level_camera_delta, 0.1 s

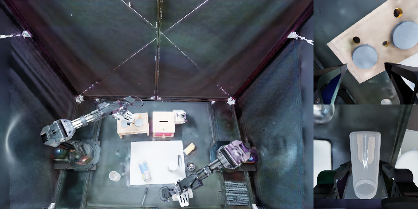R 180 1211 -5, 9 98 -19, 15 -20 -97, 48. L -181 1060 412, 0 100 0, 89 0 -45, 63. Camera 1237, 2 89 45, 100 -2 0

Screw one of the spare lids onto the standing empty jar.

R485462506499500507455
